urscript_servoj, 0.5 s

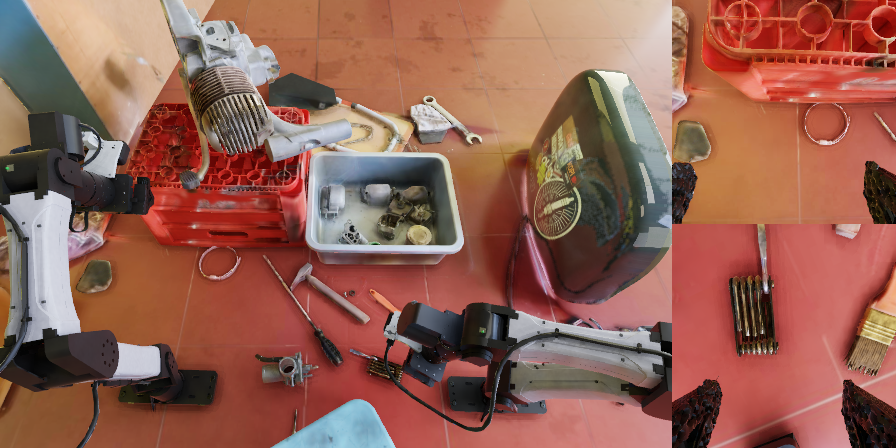R joints 75 55 40 -58 2 7, 58 -167 105, 11 26 -96, 92 -40 0, 71. L joints 13 77 99 -83 6 11, 279 400 319, 48 1 -88, 1 -100 -1, 94. Camera -169 -14 946, 54 1 -84, 2 -100 0
servoj([1.3023, 0.9661, 0.6941, -1.0040, 0.0385, 0.1242]) # right
rq_move(63) # right
servoj([0.2322, 1.3490, 1.7270, -1.4530, 0.1029, 0.1922]) # left
rq_move(0) # left

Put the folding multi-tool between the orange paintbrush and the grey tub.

servoj([1.4684, 0.9706, 0.6076, -0.8751, 0.0865, 0.2317]) # right
rq_move(65) # right
